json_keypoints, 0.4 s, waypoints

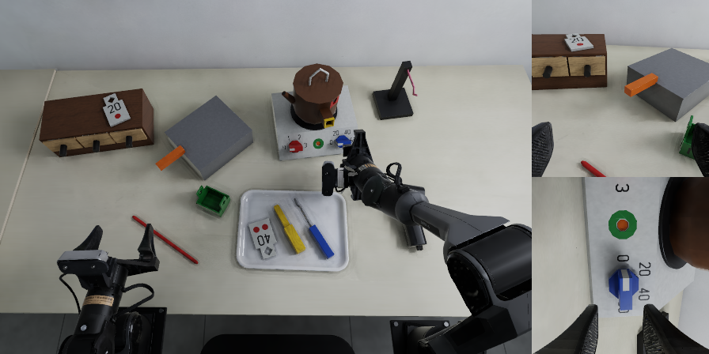R 413 -156 84, 74 14 -66, 65 7 75, 32. L 178 309 175, 96 5 -27, 6 -100 3, 98. Camera 0 -1 855, 41 5 -91, 5 -100 -3
{"right": {"points": [324.7, -173.3, 162.3, 396.4, -157.9, 63.9, 430.5, -154.3, 103.1]}, "left": {"points": [62.3, 302.4, 207.2, 181.5, 249.9, 176.7, 174.0, 367.9, 173.6]}}

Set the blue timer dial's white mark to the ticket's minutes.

{"right": {"points": [328.2, -178.2, 161.9, 401.4, -165.5, 64.1, 435.4, -162.7, 103.9]}}
